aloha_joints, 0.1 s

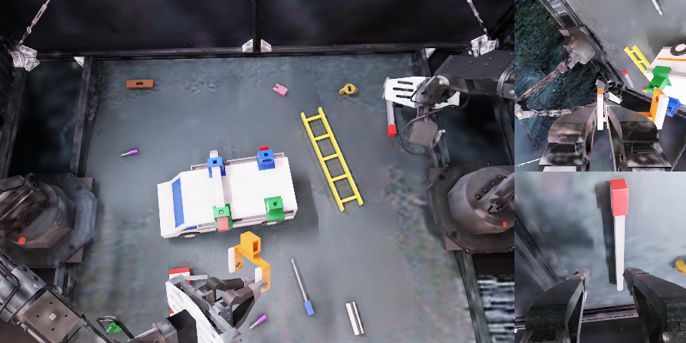R joints -54 -12 50 167 -42 55, 247 -338 56, 24 -3 -97, 16 99 1, 32. L joints -42 4 15 66 61 40, -163 24 255, 37 -80 -48, 52 60 -60, 6. Camera -188 29 822, 34 -2 -94, -3 -100 1
[-0.734, 0.064, 0.256, 1.153, 1.072, 0.696, 0.08, -0.942, -0.210, 0.880, 2.907, -0.729, 0.963, 0.46]

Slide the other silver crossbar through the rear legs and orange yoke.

[-0.734, 0.064, 0.256, 1.153, 1.072, 0.696, 0.00, -0.838, -0.246, 0.928, 2.939, -0.756, 0.986, 0.44]
